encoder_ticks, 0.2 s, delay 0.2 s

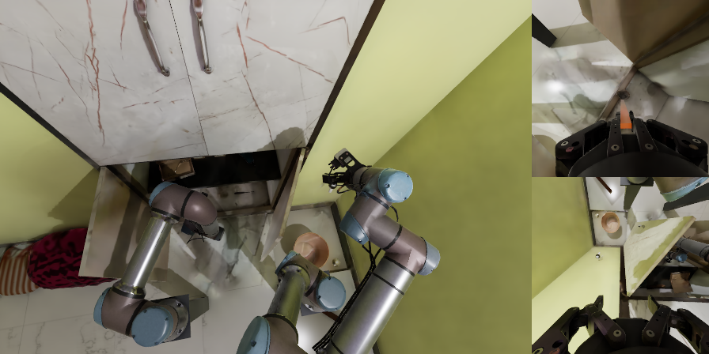R joints 46 -126 110 -95 -70 -41, 380 -366 613, 49 1 -87, -2 100 0, 87. L joints 62 -6 98 -191 -79 30, 570 216 -234, 22 8 -97, 80 55 23, 20. Camera 75 6 1399, 38 -14 -92, -16 -98 9
2568,613,3304,962,1252,1581,87,2757,1983,3159,-123,1145,2386,20

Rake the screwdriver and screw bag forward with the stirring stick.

2568,613,3304,962,1252,1581,87,2771,1977,3176,-129,1131,2391,0
